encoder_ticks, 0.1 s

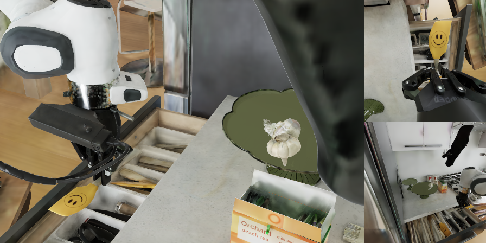R joints 9 -18 -4 -155 -1 136 -55, 386 35 41, -3 -1 -100, -87 49 2, 17. Camera 544 -652 585, -1 85 -52, 100 1 0
2146,1842,2008,289,2040,3601,1418,17

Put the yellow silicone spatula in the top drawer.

2163,1851,2004,219,2047,3703,1379,0
